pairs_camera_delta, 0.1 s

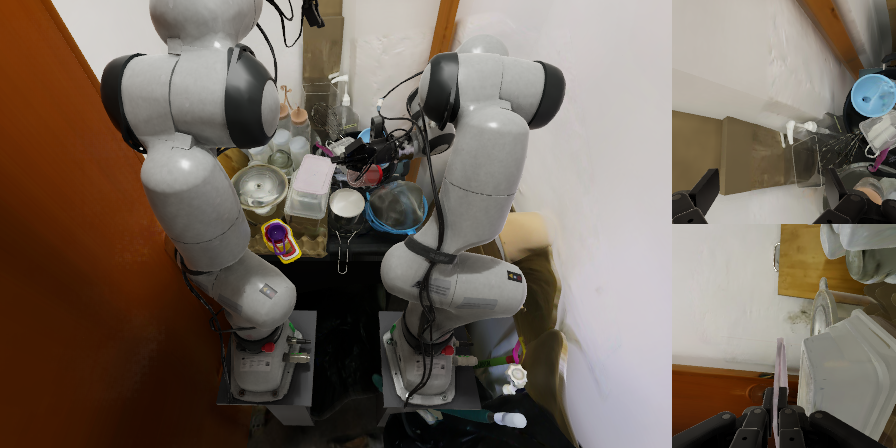R -3 -184 1007, -97 22 -11, 2 50 86, 7. L -41 -563 910, 31 6 95, 7 99 -9, 89. Camera 959, -2 -60 -80

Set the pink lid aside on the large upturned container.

R: position x=-1 y=+2 z=+11 rotation rx=+0.3 ry=-0.4 rz=-0.1 grip=-7 | L: position x=+0 y=+0 z=+0 rotation rx=-0.1 ry=+0.0 rz=+0.0 grip=+1
